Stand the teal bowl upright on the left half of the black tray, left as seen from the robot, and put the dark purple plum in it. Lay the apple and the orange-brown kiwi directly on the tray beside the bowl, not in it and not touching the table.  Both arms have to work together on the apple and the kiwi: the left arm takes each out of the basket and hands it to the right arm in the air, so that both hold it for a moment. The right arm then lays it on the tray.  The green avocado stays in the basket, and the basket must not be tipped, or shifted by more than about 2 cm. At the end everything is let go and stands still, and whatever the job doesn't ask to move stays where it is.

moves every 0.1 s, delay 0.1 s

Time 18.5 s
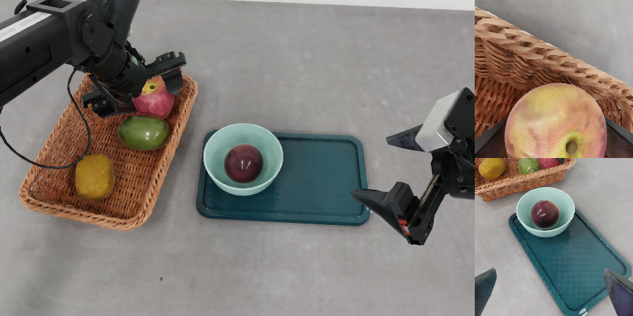C558 R536609314433561542557505582090 L464644368525591532593468518072

R460484486513479522500 L499494500
R464484488512481520500 L499488501
R475489492508487515500 L500472498500501498490
R484492495505492510500 L501460495499502495490
R493496498502497505500 L513450479499506487490
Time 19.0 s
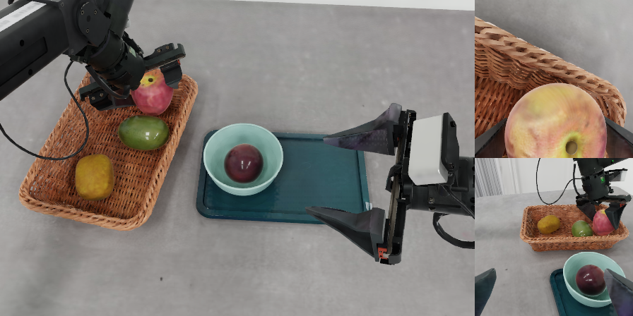C558 R520603309409531528529501596090 L464638368526591532593467518072

R498500499 L526444465499509480490
R500502500 L539456451499512475490
R500502500 L547469444499512473490
R500502500 L551478442499512473490
R500502500 L552477444500511473490
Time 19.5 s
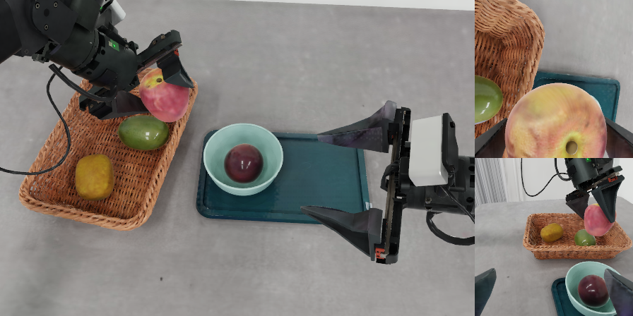C558 R519602309408527527528500596090 L477621348556579523580441509072

R500502500 L551475444501511473490
L550475443501511472490
L545476449501510474490
L540477455501509477490
L528480469502506483490
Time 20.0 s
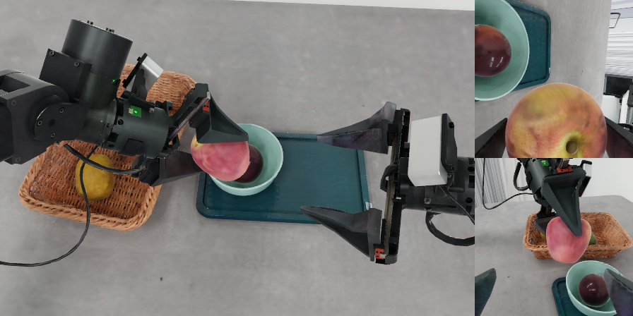C558 R519603309408528526528501596090 L497614321584553510553415501072

L519483479502504488490
L509488491501502493490
L504491495501502496490
L501493497501502497490
L501494497501502498490
